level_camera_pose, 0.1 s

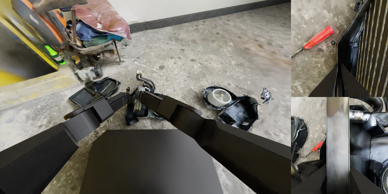R -53 652 382, -26 85 45, 94 33 -9, 31. L -152 712 361, 2 97 23, 100 0 -9, 6. Base. Camera 751, 0 87 50, 100 0 0
R487663345474585545594533491031 L462678340502597523600500491006 B500500500

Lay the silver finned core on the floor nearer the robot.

R484658348473583548594535493000 L459678341500597524600502492000
